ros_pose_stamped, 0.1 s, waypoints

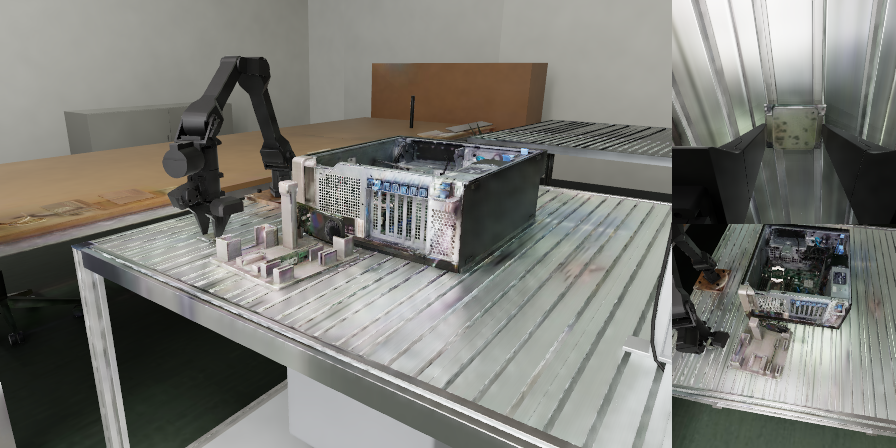R 295 -229 15, 0 1 -100, -89 -46 -1, 47. Camera 1390 -309 373, -90 31 -30, 32 95 0
pose: {position: {x: 0.2954, y: -0.2292, z: 0.0154}, orientation: {x: -0.853, y: 0.522, z: 0.001, w: 0.005}}
gripper: {position: 0.0468}

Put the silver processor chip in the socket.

pose: {position: {x: 0.2956, y: -0.2292, z: 0.0290}, orientation: {x: -0.854, y: 0.520, z: 0.000, w: 0.006}}
gripper: {position: 0.0445}
